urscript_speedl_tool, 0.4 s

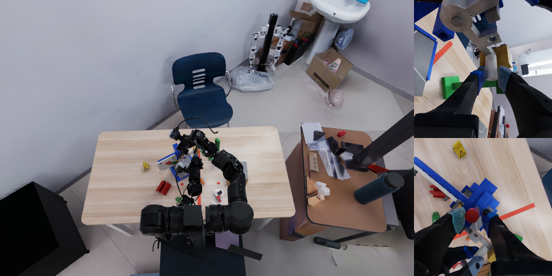R -145 1089 572, -48 85 19, 36 0 93, 20. L -66 1136 546, -1 22 98, 39 -90 20, 15. Camera 1368, 0 87 50, 100 0 0

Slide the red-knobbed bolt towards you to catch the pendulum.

speedl(in_tool([0.000, 0.003, -0.002, 0.00, 0.00, 0.00]), a=5) # right
rq_move(180) # right
speedl(in_tool([-0.002, -0.003, 0.003, 0.00, 0.01, 0.00]), a=5) # left
rq_move(184) # left
